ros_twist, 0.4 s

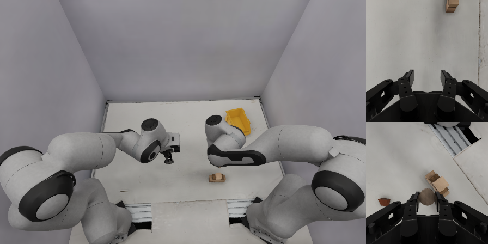R 252 -166 156, -19 -20 -96, -81 59 4, 28. L 288 89 171, 1 -22 -97, -100 -1 0, 50. Camera -151 49 1168, 55 -2 -84, -3 -100 1

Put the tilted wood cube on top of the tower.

right_twist: {linear: {x: -0.058, y: 0.011, z: -0.019}, angular: {x: -0.01, y: 0.00, z: 0.14}}
right_gripper: {position: 0.000}
left_twist: {linear: {x: 0.000, y: 0.000, z: 0.000}, angular: {x: 0.00, y: 0.00, z: 0.00}}
left_gripper: {position: 0.050}
